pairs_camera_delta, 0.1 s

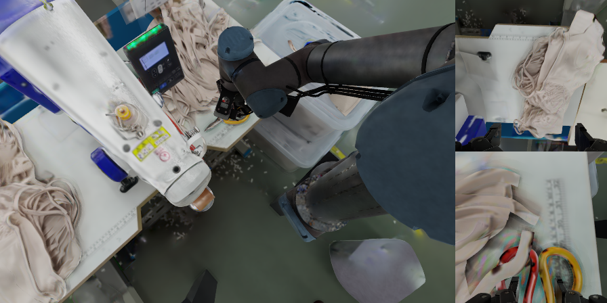R 18 -141 807, 0 28 96, 61 76 -22, 45. L -417 167 295, -34 -9 94, -71 68 -19, 88. Camera 751, 0 -28 -96

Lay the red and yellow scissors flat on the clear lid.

R: position x=+1 y=+3 z=+2 rotation rx=-0.3 ry=+0.3 rz=-0.1 grip=-40
